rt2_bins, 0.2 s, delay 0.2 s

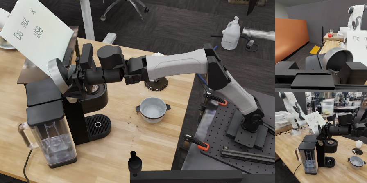R 592 345 366, 86 48 -18, 49 -87 0, 49. Camera 79 785 1050, 33 -59 -74, -87 -48 0

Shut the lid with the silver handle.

0 128 128 128 128 128 128 83
